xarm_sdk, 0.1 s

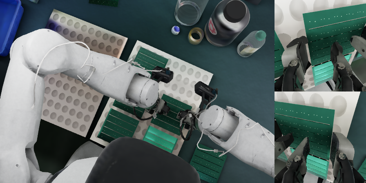R 331 -92 53, 1 37 -93, -1 -93 -37, 36. L 327 -8 52, 0 -37 -93, -2 -93 37, 37. Camera 181 18 1255, 14 6 -99, 41 -91 0
right.set_servo_cartesian([331.0, -92.0, 52.6, -158.6, -0.2, -0.8])
right.set_gripper_position(253)
left.set_servo_cartesian([327.2, -8.5, 52.2, 158.5, -0.4, -1.1])
left.set_gripper_position(260)

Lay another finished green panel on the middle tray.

right.set_servo_cartesian([328.8, -95.9, 51.6, -158.3, 0.1, -0.6])
right.set_gripper_position(248)
left.set_servo_cartesian([327.6, -5.0, 53.3, 157.9, -0.3, -1.1])
left.set_gripper_position(248)
